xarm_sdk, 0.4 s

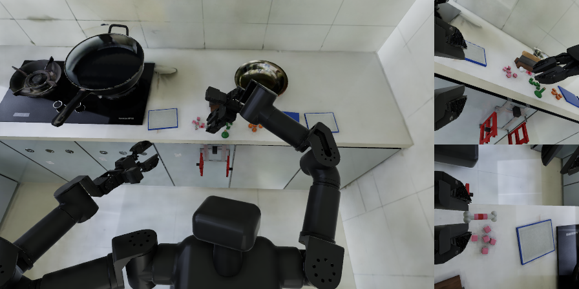R 544 77 77, 1 57 -82, 100 -2 0, 21. L 418 304 76, 77 -48 -42, -61 -37 -70, 42. Camera -13 26 961, 47 1 -88, 3 -100 0
right.set_servo_cartesian([543.8, 77.5, 76.6, -179.7, -35.0, 88.4])
right.set_gripper_position(214)
left.set_servo_cartesian([418.5, 304.0, 75.9, -120.8, -35.6, -103.1])
left.set_gripper_position(435)

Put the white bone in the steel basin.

right.set_servo_cartesian([548.1, 73.5, 85.8, -180.1, -35.2, 88.0])
right.set_gripper_position(95)
left.set_servo_cartesian([418.5, 304.1, 75.8, -120.7, -35.6, -103.1])
left.set_gripper_position(438)
